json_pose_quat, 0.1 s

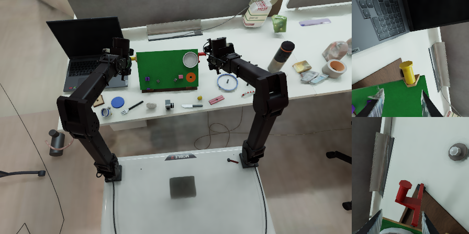R 511 -196 160, 79 5 -61, -58 -27 -77, 46. L 486 209 199, 73 4 -68, 66 -27 70, 45. Camera -198 31 886, 46 -3 -89, -10 -100 -2
{"right": {"position": [0.511, -0.196, 0.160], "rotation": [0.283, -0.721, 0.535, -0.336], "gripper": 0.046}, "left": {"position": [0.486, 0.209, 0.199], "rotation": [0.228, 0.725, 0.560, 0.330], "gripper": 0.045}}

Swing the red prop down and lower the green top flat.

{"right": {"position": [0.522, -0.191, 0.161], "rotation": [0.295, -0.712, 0.555, -0.312], "gripper": 0.045}, "left": {"position": [0.494, 0.206, 0.200], "rotation": [0.233, 0.717, 0.581, 0.307]}}
